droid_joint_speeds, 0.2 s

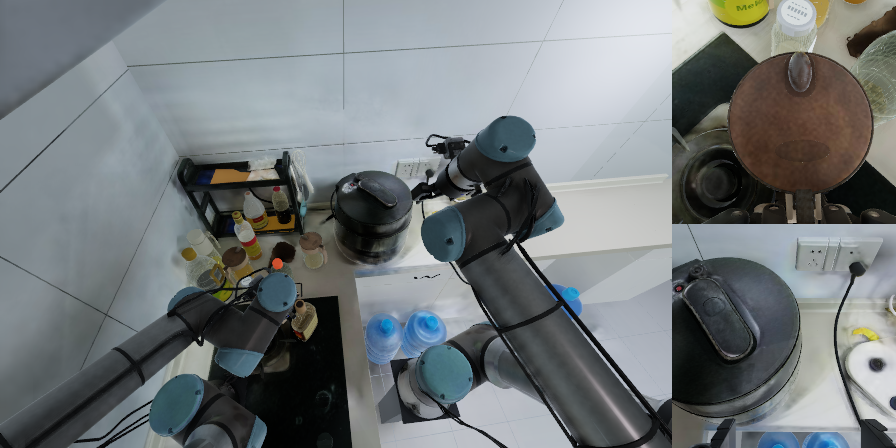R joints -71 -54 -113 -77 82 -163, 377 -357 397, 45 0 -89, 0 -100 0, 87. L joints -123 -63 -142 -59 106 -255, 212 101 136, 24 18 -95, 68 -73 4, 19. Camera -108 -59 911, 64 -4 -77, -9 -100 -3

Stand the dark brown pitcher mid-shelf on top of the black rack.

[0.00, 0.00, 0.00, 0.00, 0.00, 0.00, 0.00, 0.01, 0.01, 0.01, -0.02, 0.00, 0.01, 1.00]
